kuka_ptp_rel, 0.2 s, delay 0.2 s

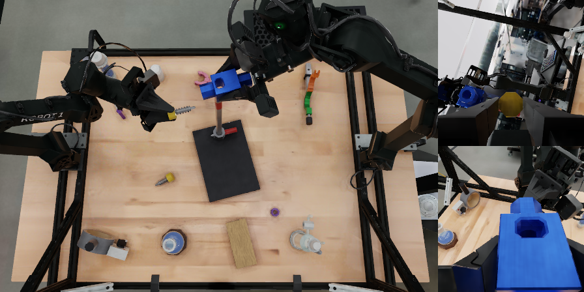R joints -20 98 111 -49 -30 -21, 80 -6 391, -22 82 -53, 96 27 2, 42. L joints 33 77 29 64 56 -116, 53 108 309, -40 -90 17, -27 -6 -96, 26. Camera -160 -3 949, 21 1 -98, 0 -100 -1

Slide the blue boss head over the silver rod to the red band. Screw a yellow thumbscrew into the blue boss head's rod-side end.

R: PTP_REL {A1 0.03, A2 0.47, A3 0.22, A4 0.32, A5 -0.01, A6 0.46}
R: GRIP(0.0)
L: GRIP(0.0)
